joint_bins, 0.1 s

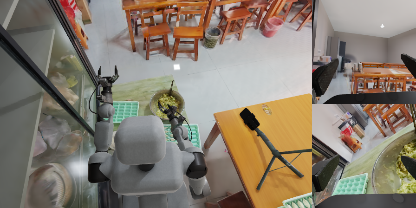R joints -76 79 24 111 50 -17 0, 535 -113 260, 92 35 -18, 16 -75 -64, 100. L joints 48 -71 -26 -114 -28 8 -8, 630 238 609, 92 -6 39, -12 -98 13, 100. Camera -154 -50 1380, 52 -1 -85, -5 -100 -3

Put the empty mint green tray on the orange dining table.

143 128 108 119 140 134 144 255 128 128 128 128 128 128 128 255
